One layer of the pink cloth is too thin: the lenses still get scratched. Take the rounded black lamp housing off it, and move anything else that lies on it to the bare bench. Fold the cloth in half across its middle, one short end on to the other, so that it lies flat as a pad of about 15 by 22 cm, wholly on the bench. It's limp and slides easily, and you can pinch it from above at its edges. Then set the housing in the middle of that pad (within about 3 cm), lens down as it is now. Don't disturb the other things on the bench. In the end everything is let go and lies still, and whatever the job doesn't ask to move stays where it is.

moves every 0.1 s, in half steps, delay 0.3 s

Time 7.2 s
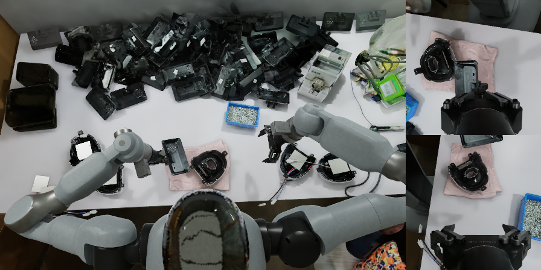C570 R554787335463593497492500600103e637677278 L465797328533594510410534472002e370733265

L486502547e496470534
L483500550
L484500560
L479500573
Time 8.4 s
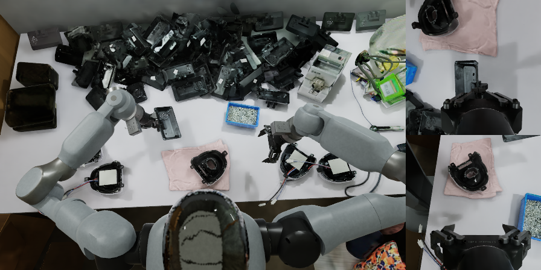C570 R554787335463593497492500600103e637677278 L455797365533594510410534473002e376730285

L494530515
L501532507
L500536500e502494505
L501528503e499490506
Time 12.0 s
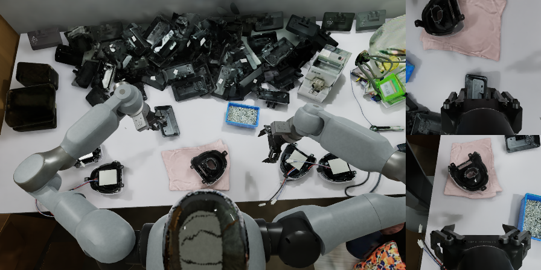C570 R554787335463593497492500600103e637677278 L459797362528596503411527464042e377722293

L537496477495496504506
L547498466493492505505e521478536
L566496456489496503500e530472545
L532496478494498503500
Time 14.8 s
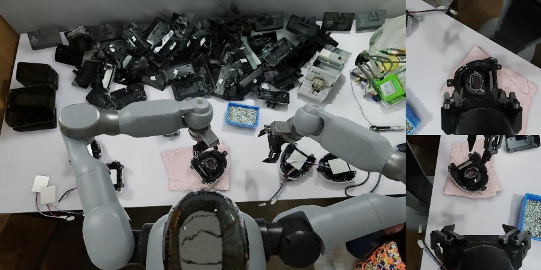C570 R554787335463593497492500600103e637677278 L506794330515597479418501443065e410698326

hold
L505526498497496501500
L510552494497494501500
L508566489497494501500
L511564488498494499500
L509550491
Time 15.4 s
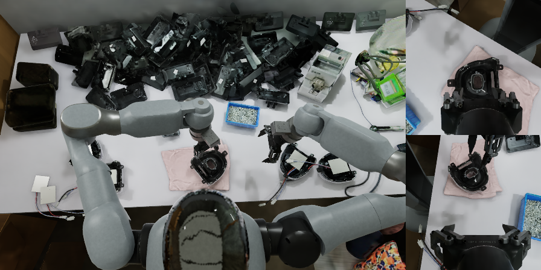C570 R554787335463593497492500600103e637677278 L507797330516597479419500441065e411699327

L505538491
L504522497502500501495
L499514497499500502495
L500506500500500500460
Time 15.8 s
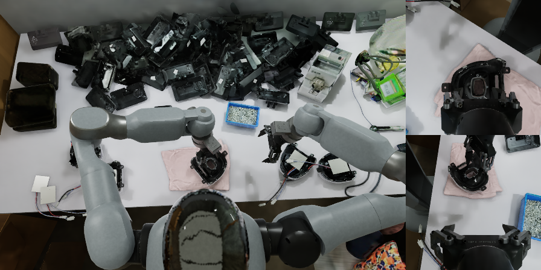C570 R554787335463593497492500600103e637677278 L509809328517596479421500439065e413706327

L498504499500500500460
L499502497500500500460
L499502497500500500460
L499502497500500500460
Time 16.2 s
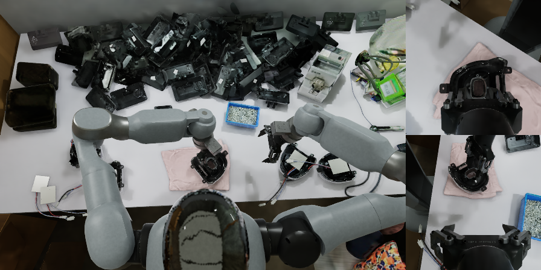C570 R554787335463593497492500600103e637677278 L509811328516596479421500439047e414707327

L499500497500500500460
L499464497
L501428498
L502412510
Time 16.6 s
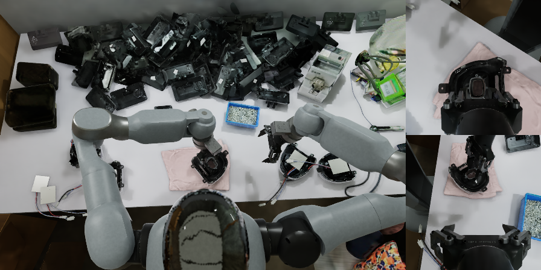C570 R554787335463593497492500600103e637677278 L509811328516596479421500439045e414707327

L494418511
L472436515
L457446520
L442468524
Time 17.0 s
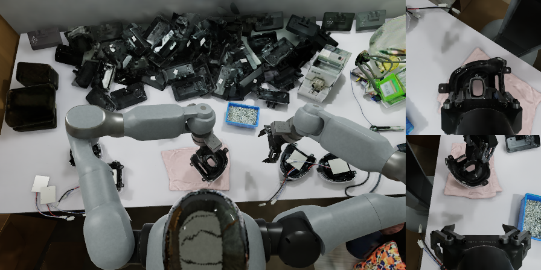C570 R554787335463593497492500600103e637677278 L508799327516596479421499439045e411701327

L440482527
L439492524e460472477
L439494524e463470476
L436494527
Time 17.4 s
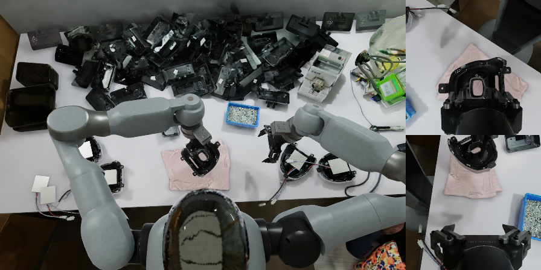C570 R554787335463593497492500600103e637677278 L498790331516596479421500439045e403695322

L433496528
L434494531
L434494531
L434494531e471478473
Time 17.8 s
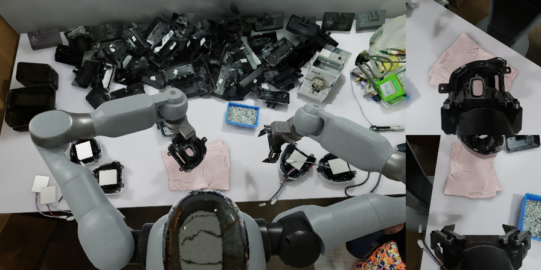C570 R554787335463593497492500600103e637677278 L485790336516596479420500439045e394691317

L434496531e475476475
L433494532
L434494531
L434494531
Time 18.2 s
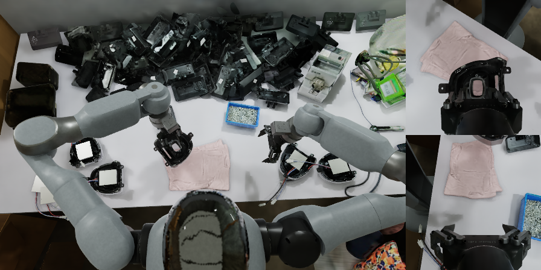C570 R554787335463593497492500600103e637677278 L471789341516596478420500440045e387689311

L433494532
L431494531e483484480
L433494532e487480482
L433494532
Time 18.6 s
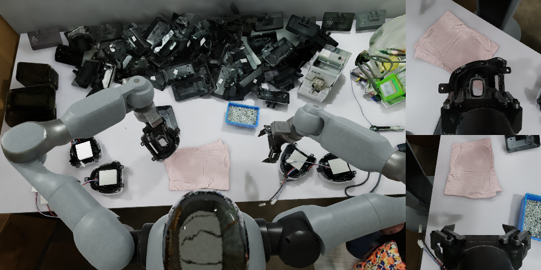C570 R554787335463593497492500600103e637677278 L457789346516596478420500440045e382688305

L438496528
L459496521
L467494519
L468494517e501476498
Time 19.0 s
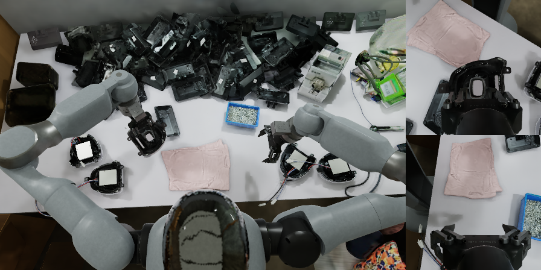C570 R554787335463593497492500600103e637677278 L444789351516596478420500440045e378686301

L466494516e503472499
L472494515
L479496514
L483496511
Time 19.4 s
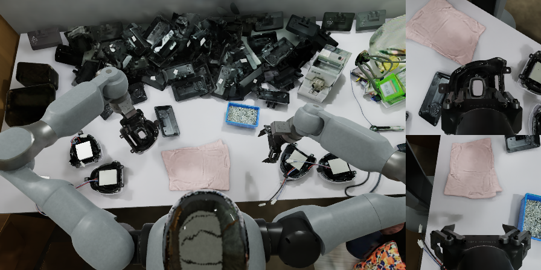C570 R554787335463593497492500600103e637677278 L437789354516596479421500439045e377684300

L485496510e507480504
L488496510e509474505
L488494510
L489494508
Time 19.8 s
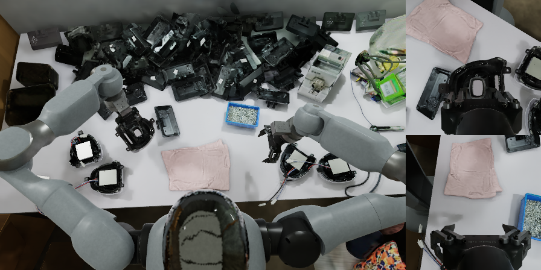C570 R554787335463593497492500600103e637677278 L433789355516596479421500439045e377683299

L491496509
L492496507e507482504
L494496506e507482504
L497494505
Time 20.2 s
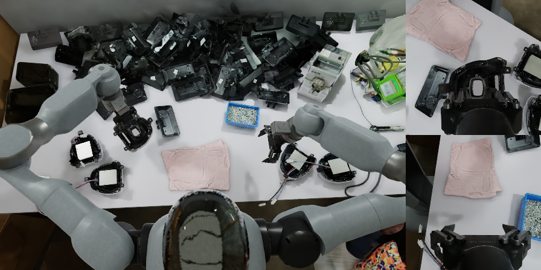C570 R554787335463593497492500600103e637677278 L431788356516596479421500439045e378680299

L502494505
L502496505
L500496504
L500496504
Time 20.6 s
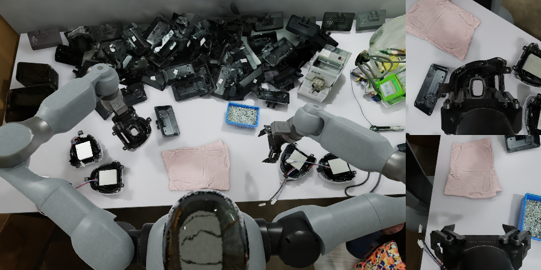C570 R554787335463593497492500600103e637677278 L430788356516596479421500439045e379678300

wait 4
R472506497504484500493
R443512492511470501493
R431512486511464501490
R431514481509464500493
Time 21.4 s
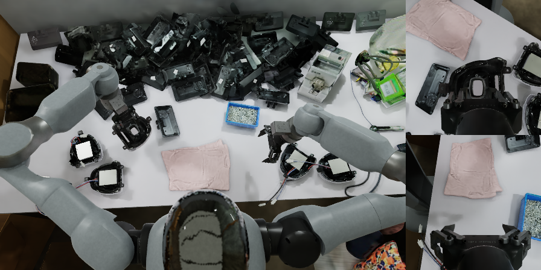C570 R554787335463593497490499600102e636676280 L430788357516596479421500439045e379678300

R431514486512464499490
R430512483511464501493
R430512483511464501490
R431514486511464501493
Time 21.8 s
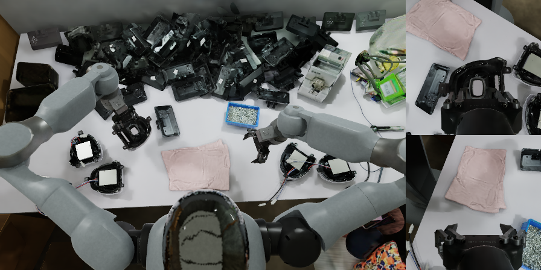C570 R541790333463593496467491594091e630673291 L430788357516596479421500439045e379678300

R430512483511464501491
R430512483511464501494
R430512483509464500491
R429514485509464500493
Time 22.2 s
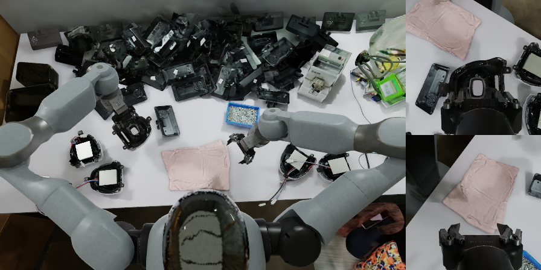C570 R527793331464593495445483581081e621671304 L430788357516596479421500439045e379678300

R429512489512466499490
R431512488513466500493
R431512488512464502490e437510546
R431514486511464501493
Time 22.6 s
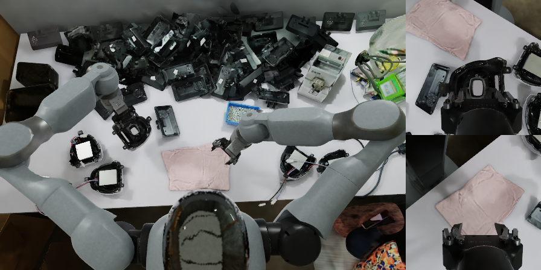C570 R513795329465594493426477563071e608671316 L430788357516596479421500439045e379678300

R430512488511466501491
R430512488511466501493
R431512488511466501490
R430512488511464501493
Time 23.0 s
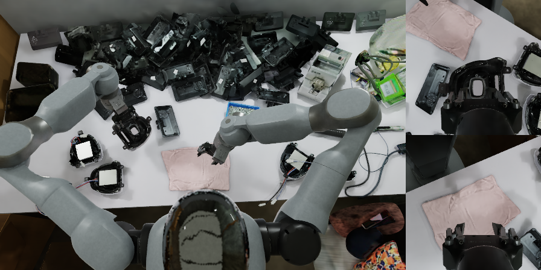C570 R499798327467594493413472540060e595672325 L430788357516596479421500439045e379678300

R429512489511464501491
R429512489511466501494e437532525
R456508493506480501500e476536515
R460506490504484502493
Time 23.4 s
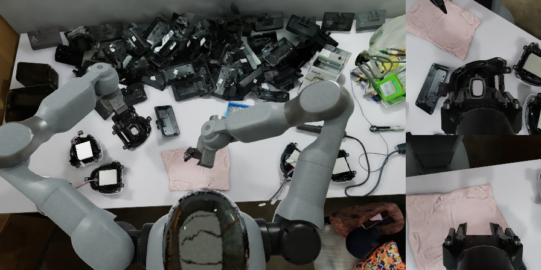C570 R485800325468594492406469514050e580673332 L430788357516596479421500439045e379678300

R458508494506480501494
R455508492507478499495e467532512
R473504495504488500500e494540508
R475502491501492503494
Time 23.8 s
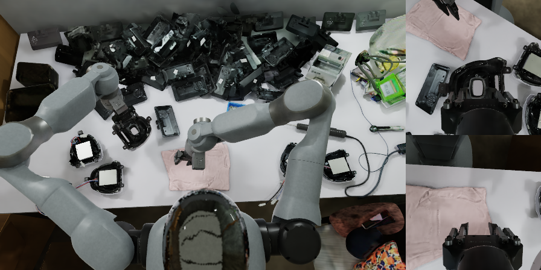C570 R476802323469595492405468497043e572678335 L430788357516596479421500439045e379678300

R478504495502490501494
R477504497504488500500
R481502497504490500500e500536504
R484502496502492501500e509544505
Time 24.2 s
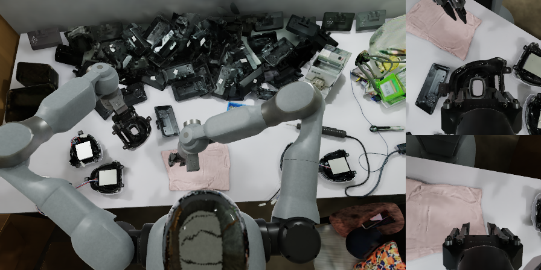C570 R470803322469595492406469486037e568683337 L430788357516596479421500439045e379678300

R483502493
R486500497502496501500
R487500495503494499500
R487502495502492501500e495520502
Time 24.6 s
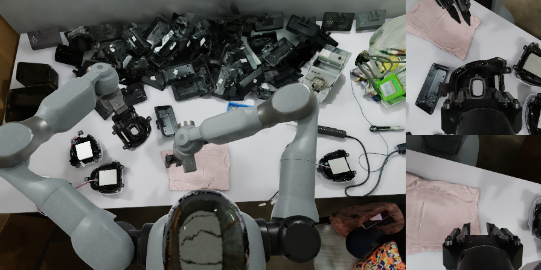C570 R467804322470595493407469480035e567688338 L430788357516596479421500439045e379678300

R491500500e504524502
hold
hold
hold
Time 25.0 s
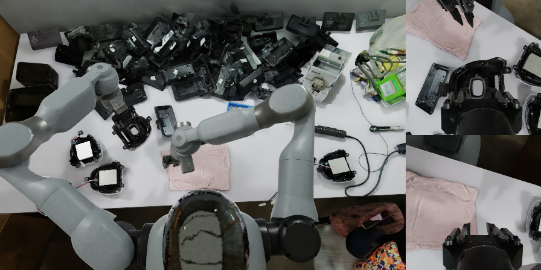C570 R464804322470595493408469475035e565690338 L430788357516596479421500439045e379678300

hold
R492524498
R485548494499500497500
R483562489
R481560492
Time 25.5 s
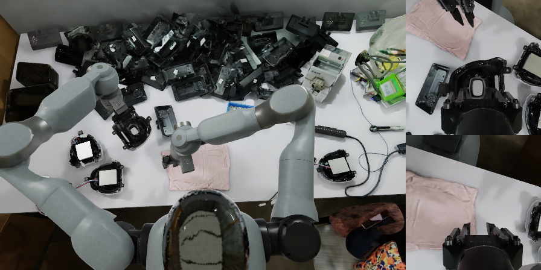C570 R464805322469595493408468475035e565692338 L430788357516596479421500439045e379678300

R487550495
R491538495
R495526497
R496518498
